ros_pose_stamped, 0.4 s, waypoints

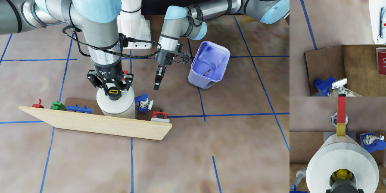R 601 -55 323, 15 -2 -99, 15 99 1, 46. L 516 116 190, 63 -22 -74, 70 -25 67, 0. Camera 849 21 817, -42 6 -91, 5 100 4
right_pose: {position: {x: 0.6006, y: -0.0549, z: 0.3228}, orientation: {x: 0.076, y: 0.994, z: -0.002, w: 0.077}}
right_gripper: {position: 0.0462}
left_pose: {position: {x: 0.5157, y: 0.1161, z: 0.1902}, orientation: {x: 0.763, y: 0.538, z: 0.207, w: 0.292}}
left_gripper: {position: 0.0002}

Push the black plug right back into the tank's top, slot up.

right_pose: {position: {x: 0.5934, y: -0.0549, z: 0.3085}, orientation: {x: 0.073, y: 0.995, z: -0.002, w: 0.074}}
right_gripper: {position: 0.0059}
left_pose: {position: {x: 0.5157, y: 0.1161, z: 0.1904}, orientation: {x: 0.764, y: 0.537, z: 0.207, w: 0.292}}
left_gripper: {position: 0.0000}
